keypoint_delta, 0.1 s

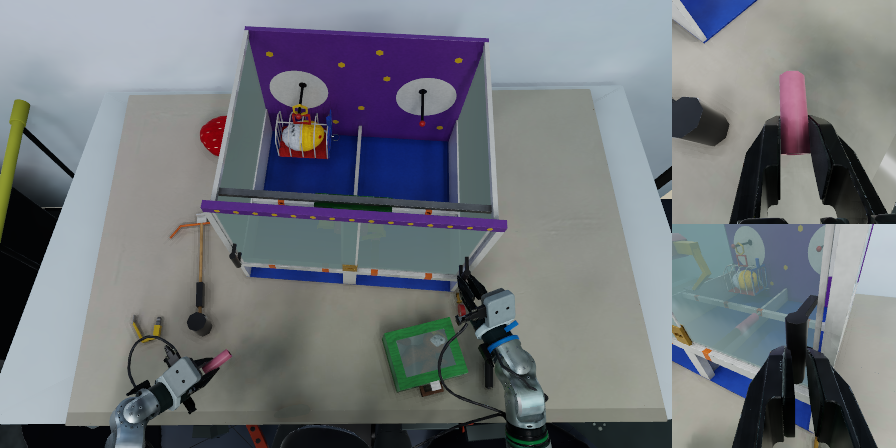R 224 863 251, -35 18 92, 94 1 35, 13. L -258 974 112, 58 61 54, 61 11 -78, 18. Camera 1044, -1 92 39, 100 1 0

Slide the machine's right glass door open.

R465497504507495503499495499 L511500519502494500529496475
